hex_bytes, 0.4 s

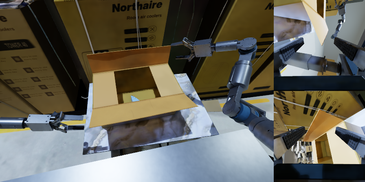R 226 485 697, -74 46 49, 49 87 -7, 90. L -248 575 262, 96 26 11, 26 -97 3, 92. Base. Head -12 52. Camera 893, 0 78 62, 100 0 0

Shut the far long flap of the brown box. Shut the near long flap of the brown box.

BEC7F49E3A6D94FB1504C8008008008008008000318008007FB800800
